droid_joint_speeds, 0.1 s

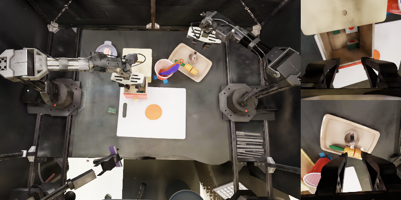R joints -49 -1 18 1 73 56, 248 -237 146, -1 1 -100, -24 -97 0, 29. L joints 10 4 18 -10 58 -67, 36 77 121, -12 -21 -97, -14 -96 23, 44. Camera -201 -18 1019, 20 1 -98, 3 -100 -1

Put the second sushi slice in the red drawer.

[0.00, 0.00, 0.00, 0.00, 0.00, 0.00, 0.49, -0.13, -0.08, 0.03, 0.03, 0.22, 0.54, 0.26]
